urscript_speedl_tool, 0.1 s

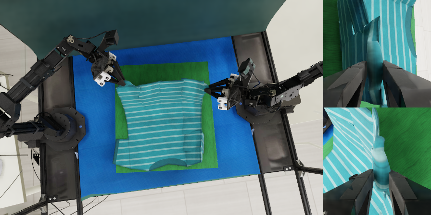R 170 756 219, -85 44 28, 48 47 74, 12. L -138 735 239, 69 57 -44, 4 -64 -77, 12. Camera 1050, 0 98 19, 100 0 0

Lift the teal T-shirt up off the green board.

speedl(in_tool([-0.021, 0.100, 0.079, -0.27, -0.04, 0.16]), a=5) # right
rq_move(255) # right
speedl(in_tool([-0.019, -0.130, 0.021, 0.15, 0.03, 0.11]), a=5) # left
rq_move(255) # left
